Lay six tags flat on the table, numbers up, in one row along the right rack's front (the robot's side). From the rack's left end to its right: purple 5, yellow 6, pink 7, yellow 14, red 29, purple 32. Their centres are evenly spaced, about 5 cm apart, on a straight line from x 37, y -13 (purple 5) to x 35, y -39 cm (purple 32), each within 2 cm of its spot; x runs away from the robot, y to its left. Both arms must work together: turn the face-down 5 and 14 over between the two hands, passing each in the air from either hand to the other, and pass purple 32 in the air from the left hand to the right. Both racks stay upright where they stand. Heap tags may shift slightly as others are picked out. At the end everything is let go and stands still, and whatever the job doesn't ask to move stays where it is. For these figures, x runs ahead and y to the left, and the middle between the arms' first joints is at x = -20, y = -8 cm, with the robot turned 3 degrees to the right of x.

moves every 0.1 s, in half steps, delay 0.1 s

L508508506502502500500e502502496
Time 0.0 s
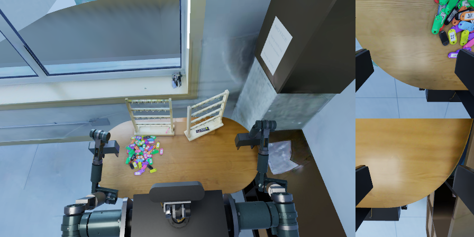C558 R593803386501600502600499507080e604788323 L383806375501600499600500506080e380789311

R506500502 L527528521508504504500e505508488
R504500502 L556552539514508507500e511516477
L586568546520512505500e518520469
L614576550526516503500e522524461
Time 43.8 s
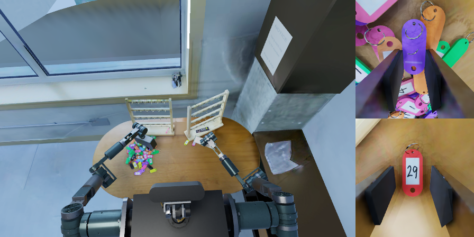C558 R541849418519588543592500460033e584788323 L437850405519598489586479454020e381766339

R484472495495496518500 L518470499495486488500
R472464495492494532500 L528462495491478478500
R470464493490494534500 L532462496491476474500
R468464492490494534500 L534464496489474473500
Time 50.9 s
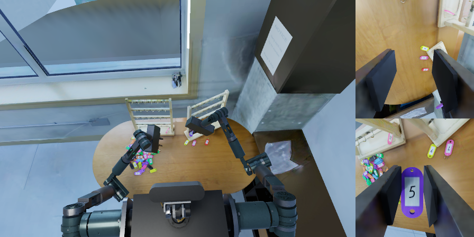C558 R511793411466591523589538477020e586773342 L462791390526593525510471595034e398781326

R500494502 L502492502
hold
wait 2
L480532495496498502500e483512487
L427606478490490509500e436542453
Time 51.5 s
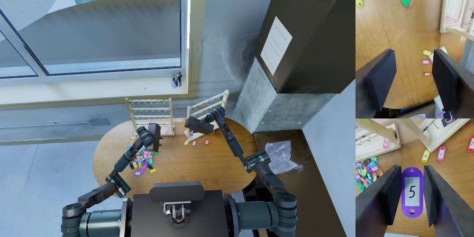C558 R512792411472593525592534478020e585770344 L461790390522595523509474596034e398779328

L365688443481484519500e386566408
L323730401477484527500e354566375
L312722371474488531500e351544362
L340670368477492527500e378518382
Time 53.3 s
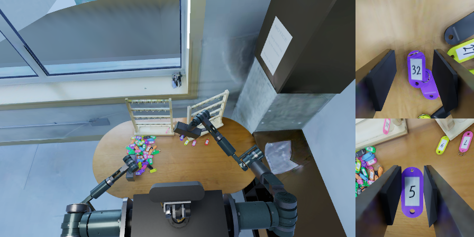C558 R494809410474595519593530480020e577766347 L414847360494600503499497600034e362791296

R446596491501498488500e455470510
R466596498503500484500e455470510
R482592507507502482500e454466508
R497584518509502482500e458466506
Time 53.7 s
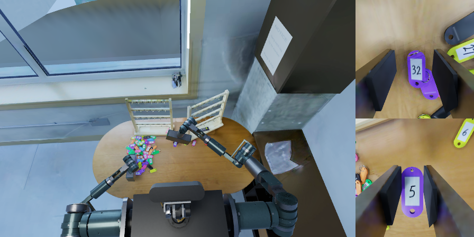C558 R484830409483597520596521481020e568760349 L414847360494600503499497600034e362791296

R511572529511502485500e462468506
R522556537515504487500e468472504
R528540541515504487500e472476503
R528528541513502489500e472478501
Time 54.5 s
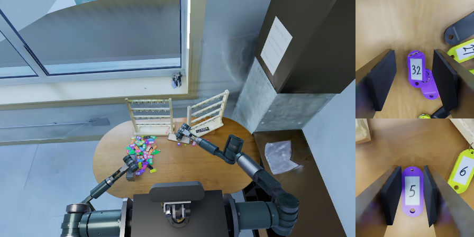C558 R490848421499594534597508479020e557751350 L414847360494600503499497600034e362791296

hold
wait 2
R500502500 L500502500502498498500
L502504500
R500502500 L502504500502498498500
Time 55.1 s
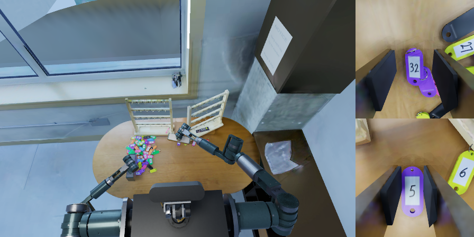C558 R490848421499594535597508479020e557751350 L414847360495600504499496600034e362791295

R500502500 L502504502
R500504500 L502504500502498496500
L502504502
R500504500 L502504500502496498500
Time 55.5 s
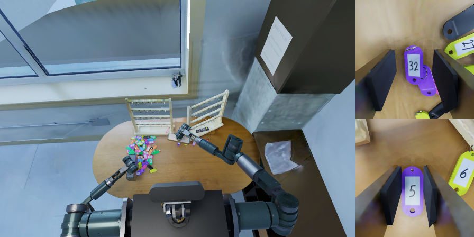C558 R490848421499594535597508479020e556751349 L415848361497600505498495600034e362792294

R502504500 L502504502
R500504500e504512496 L504504502500498496500
Re502512494 L504504502502498496500
R498504496 L500506500
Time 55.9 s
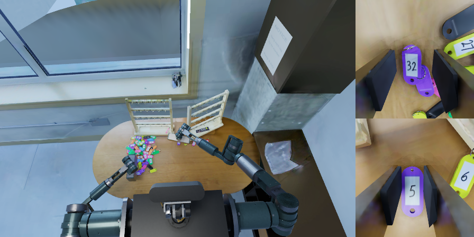C558 R490848422499594535597508479020e556751349 L415848361499600506496494600034e362792293

R500504498 L500506500
R502504500 L500504500
R500504500 L500504500
L500504500
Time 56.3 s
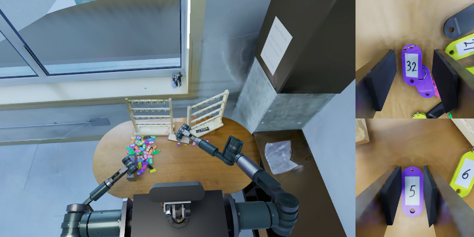C558 R490849422499594535597508479020e556752348 L416849361499600506496494600034e362792293

R500504498 L500506500
L500506500
R500504500 L500504500
L500504500
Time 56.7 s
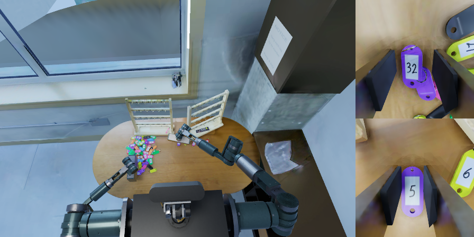C558 R490849422499594535597508479020e555752348 L416850361499600506496494600034e362792292

R500504500 L500506500
L500506500
Re504512494 L500504500
Re506514494 L500504500
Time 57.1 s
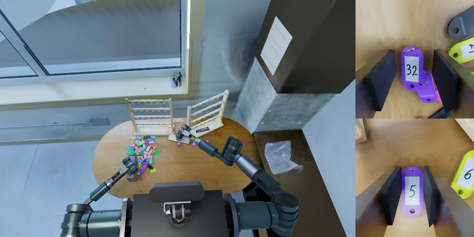C558 R490850422500594535597508479020e555752348 L416851361499600506496494600034e362792292

R498502496 L500506500
hold
L500502500
L500504502
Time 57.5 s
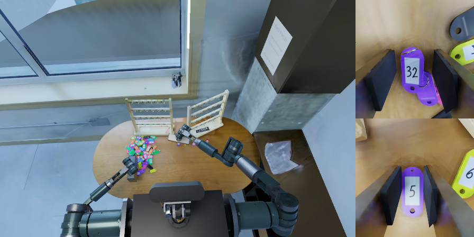C558 R490850422499594535597509479020e555753347 L416852361499600506495494600034e362792292

L500506500
L500500500
L500500500
L500500500
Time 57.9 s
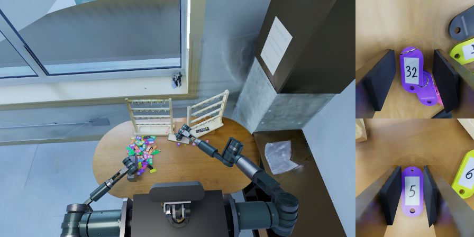C558 R490850422499594535597509479020e555754347 L416852361499600507496493600035e362792292

L500498498
L500498498
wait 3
L498500500
L496500500
L494500500
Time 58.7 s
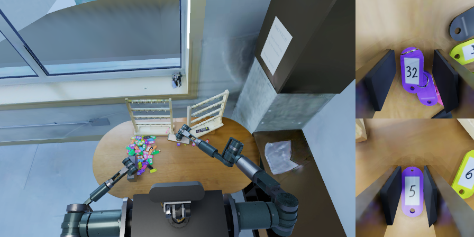C558 R490850422499594535597509479020e555754347 L415852361499600507496493600035e362792292

L494500500
L496500500
hold
hold
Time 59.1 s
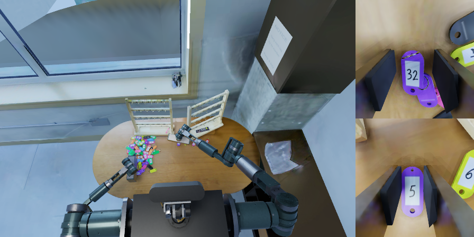C558 R490850422499594535597509479020e555754347 L415852361499600507495493600035e361792291

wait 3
L500502500
R500500500500500500514 L500502500500500500481
R500500500500500500514 L500500500500500500481
R500500500500500500505 L500502502500500500493
L500502500
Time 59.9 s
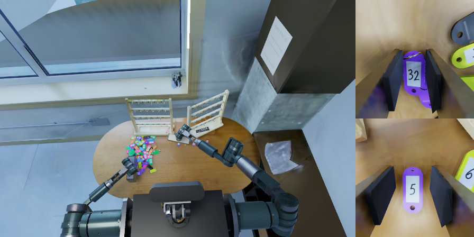C558 R490850422499594535597509479033e555754347 L415852361500600506496494600020e361792291

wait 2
R498486496500498500500 L508482504500502500507
R496472494500496500500 L514466509498504500500
R493454484504482500500 L535450522494514498500
R491440472508468500500 L554438535492522496500
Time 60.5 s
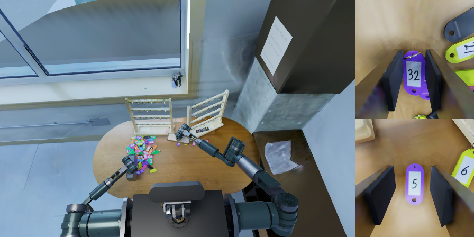C558 R489845420498594535598509483033e559755348 L416848361499600504498496600020e363792295

R492438466508464498500 L564434543494524496500
R490442465508464498500 L564440543494524498500
R486440463508464500500 L568440543492526498500
R488440461508466500500 L568442543492526496500
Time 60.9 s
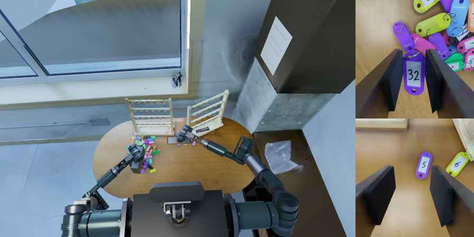C558 R486832412488592538599509510033e573757352 L429835369502600498516502599020e372788311

R486440459508464498500 L568442543492524496500
R486440459508464498500 L570444543490524496500
R486442461508466500500 L568446543492524496500
R484442459508464500500 L570444543492524498500
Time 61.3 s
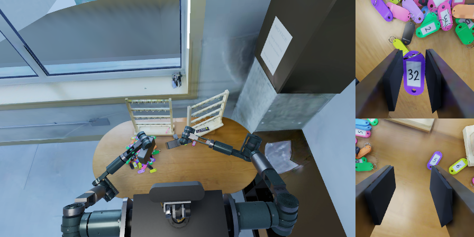C558 R483820403478589539593507537033e582754355 L443824378503599490535508593020e385779327

R484442457508464498500 L570444543492524498500
R486442459508466498500 L570444543492526496500
R484442457508466500500 L570446543490526496500
R484442457506464500500 L570446543490524498500e561402561
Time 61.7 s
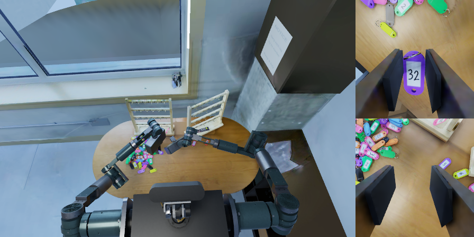C558 R479807394468587537579504561033e587749357 L458813386503598482552514584020e398766340

R488452465506466498500 L556454535492522498500e548406550
R491462476508470500500 L539462528494522498500
R495482488504484500500 L521480515496512498500
L508492504
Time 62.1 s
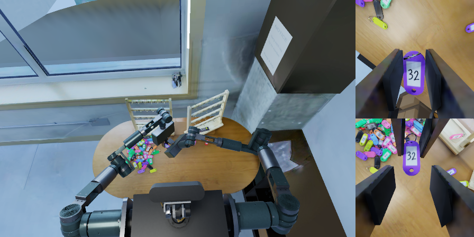C558 R476798387460586532563501577033e590745359 L468805393502597476565517574020e409750349

hold
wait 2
R500504504500502500507
R500510510500502502507
R500512510
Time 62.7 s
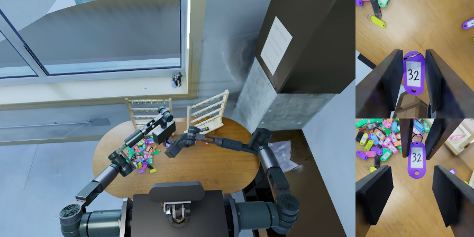C558 R476798387460586532563501577039e590745359 L469804393502597476566517574020e410748350

R500512510500502502500
R496514508 Le488486509
R494518506 Le488484509
R494514504500502500491 L496500504
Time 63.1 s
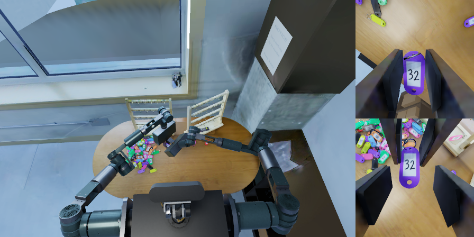C558 R476801389459585533564501577040e590746359 L469805393502597475566517573020e409748350

R496510504500500498491
R498504502500500500479
R500500500500500500481
R500500500500500500493
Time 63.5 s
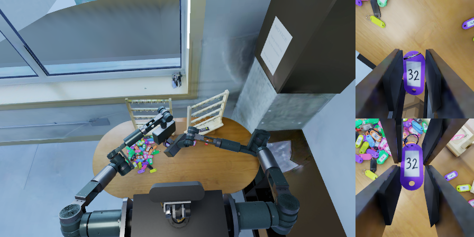C558 R475803390459585533564501577021e589747359 L469805393502597476566517574020e409747351

R500500500500500500495
R500500500500500500495
R500500500500500500495
R500500500500500500505 L500500500500500500514
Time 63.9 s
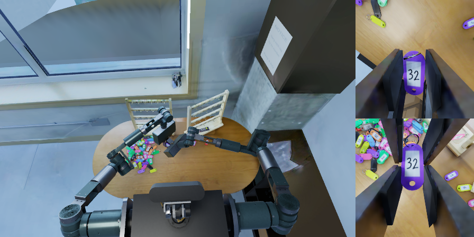C558 R475803390459585533564501576020e589747358 L469805393502597476566517573020e408747351

L500500500500500500509
hold
hold
hold
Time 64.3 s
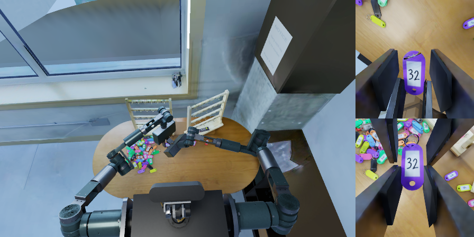C558 R475803390459585533564501577020e589747359 L469805393502597476566517573029e408747351

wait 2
R506494494 L494492506
R513488489 L490484509
R521482483500502500500 L483476515502502500500
R525478481500504500500 L479472519504506500500
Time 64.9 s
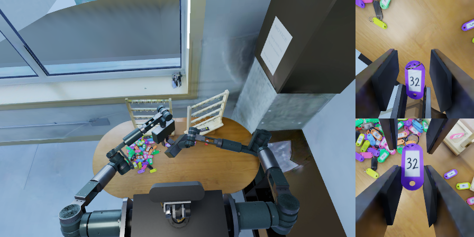C558 R477801388460585533565501576020e591747359 L468802394502597476566517573029e407746351

R523480483500514500500 L477478511512518501533
R519484487500522500500 L478484499518530501533
R517484485500522500500 L476486495520534501512
R515482485498522500500 L474486495520534501500
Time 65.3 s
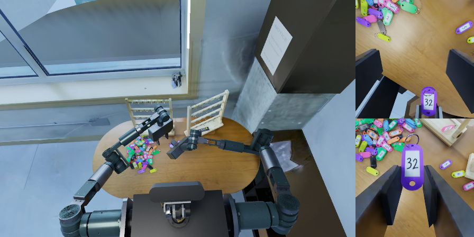C558 R482798385464586537573501568020e593746359 L463797396499599486577510563062e402746352

R515482485498522500500 L474486495520532501500
R515482485500522500500 L476486497520532501500
R517482485500522500500 L476486497520534501500e471532485
R517482485498522500500 L476486495520534501500e475540481
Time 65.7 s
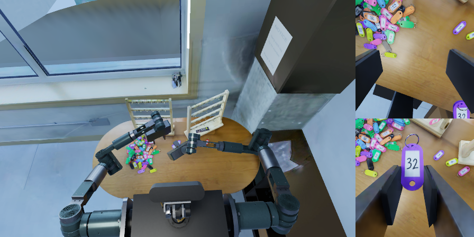C558 R486794381472586542584501554020e590745359 L458794395496600502590503543062e393749351

R515482487498522500500 L480488491514522499500
R515482485500522500500 L478486493508512500500
R515484485500522500500 L476484495502506500500e495520488
R515484485498522500500 L476484495e503524486
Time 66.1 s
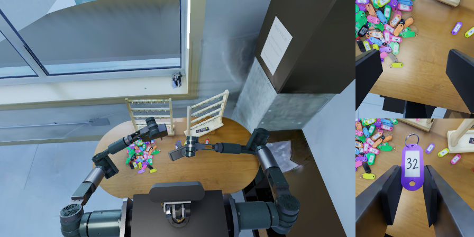C558 R490791378480587545592501539020e587744360 L453790394497599512596500529062e388754349

R508490490500514502500 L490494496
R500496498
hold
hold
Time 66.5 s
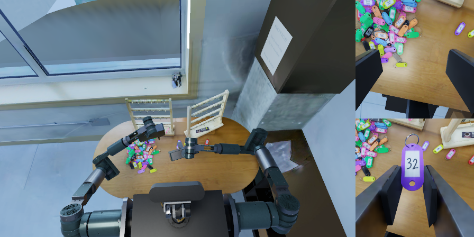C558 R492789377483587547595502531020e585745359 L450789394497599511596500529062e388756347

hold
R511518527498510502500e510512494
R548572592494536508500e541548480
R616646658489564511500e576584458
R700712676490580504500e599600437
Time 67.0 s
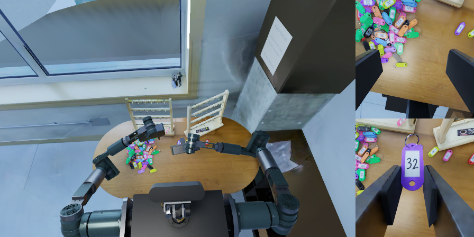C558 R498799391487587548599507514020e590750357 L450789394497599511596500529062e388756347

R643640595492548498500e560560457
R667644562494544492500e558552453
R723676567499552488500e569558439
R661622526496532490500e550536458
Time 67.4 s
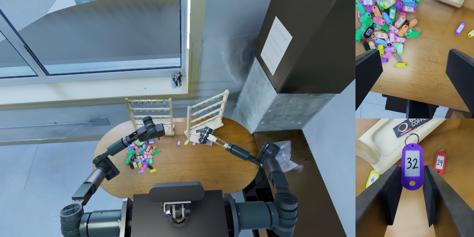C558 R536834415509588546596505471020e604764347 L450789394497599511596500529062e388756347

R582558504498516494500e525516477
R540526504500508496500e508508490
R518512499
hold
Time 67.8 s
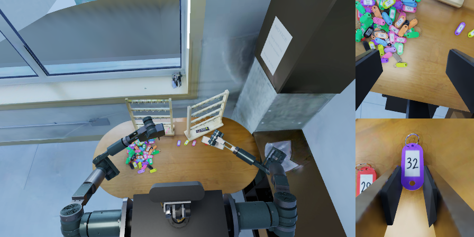C558 R554848417520588542591499459020e611769341 L450789394497599511596500529062e388756347

hold
hold
L496528496502498500500e493516490
L487602483502494502500e472552465
L474684453500494504500e451590432
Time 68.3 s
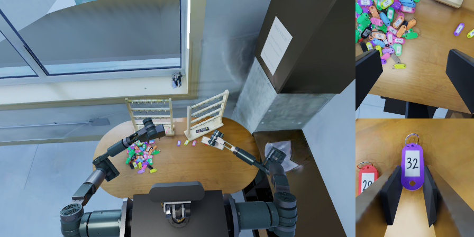C558 R554848417520588543591499460019e611769341 L451794393497599513596499530062e386760344

L466728414e437608401
L468730380496502502500e433602387
L476690373494506500500e443578395
L485620403494504500500e463546428
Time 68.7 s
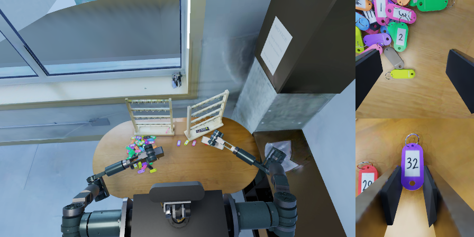C558 R554848417520588543591499460019e611769341 L445838375496599513595500530062e375778327

L492548458e483516469
L498508492
hold
hold
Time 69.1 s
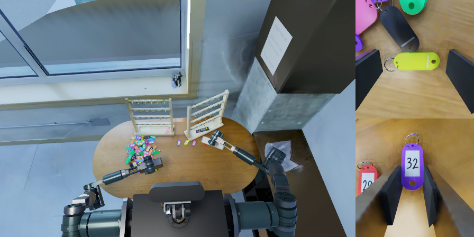C558 R554848417520588543591499460019e611769341 L443849366496599510596501529062e371783319

hold
R500502500 L500502500502500500500
R500504500 L502504502504502500500
R500504500 L502504502e520526469
Le526534459
R500502500 L506506494502498500500
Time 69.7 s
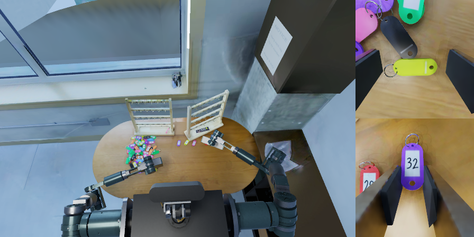C558 R554848417519588543592500460019e611770341 L443849368496599513596500529062e373786316

R500504500 L504506498504500500500
R500504498 L502504500504502500500e520522467
R500504498 Le530528459
L504506494
